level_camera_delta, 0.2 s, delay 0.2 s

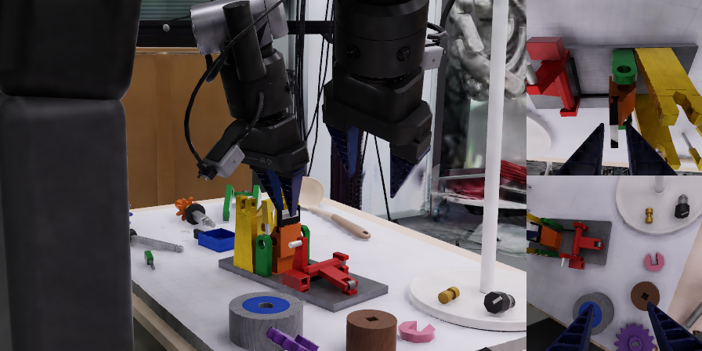R 124 181 843, 9 84 53, 76 28 -58, 55. L 32 277 1075, 18 97 17, -66 -1 75, 23. Camera 385, 0 21 98, 100 0 0

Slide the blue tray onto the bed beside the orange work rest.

R500500500500500500501 L498474498500500499501
